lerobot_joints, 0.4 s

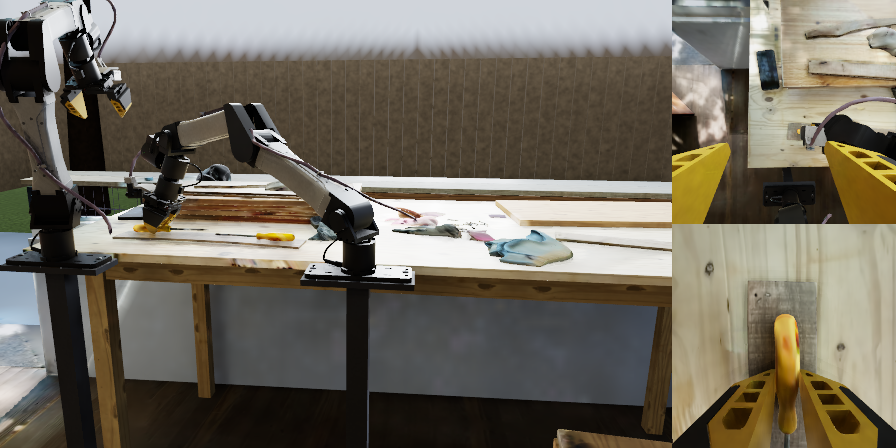R joints 62 153 141 -58 -10 -23, 249 223 25, 0 38 -93, 100 -5 -2, 20. L joints 13 77 97 -83 7 10, 278 354 305, 47 -1 -88, 2 -100 2, 94. Camera -956 -406 326, 96 14 -22, 14 -99 0
{"right_j1.pos": 62.2, "right_j2.pos": 152.9, "right_j3.pos": 141.1, "right_j4.pos": -58.4, "right_j5.pos": -9.8, "right_j6.pos": -22.9, "right_grip.pos": 21, "left_j1.pos": 13.3, "left_j2.pos": 77.3, "left_j3.pos": 97.1, "left_j4.pos": -83.0, "left_j5.pos": 7.2, "left_j6.pos": 10.3, "left_grip.pos": 100}

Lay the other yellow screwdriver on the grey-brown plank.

{"right_j1.pos": 62.2, "right_j2.pos": 153.1, "right_j3.pos": 141.4, "right_j4.pos": -58.0, "right_j5.pos": -9.3, "right_j6.pos": -22.8, "right_grip.pos": 0, "left_j1.pos": 13.3, "left_j2.pos": 77.3, "left_j3.pos": 97.1, "left_j4.pos": -83.0, "left_j5.pos": 7.2, "left_j6.pos": 10.3, "left_grip.pos": 100}
